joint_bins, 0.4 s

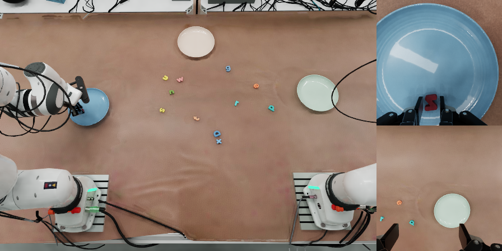R joints 4 8 -1 -88 -1 95 6, 597 -487 413, -2 -1 -100, -4 -100 1, 89. L joints 5 8 4 -157 4 166 71, 385 578 26, -1 1 -100, -93 -38 0, 28. Camera -36 52 1027, 32 1 -95, -1 -100 -1

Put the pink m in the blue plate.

128 128 128 128 128 128 128 255 118 92 122 132 126 87 113 123
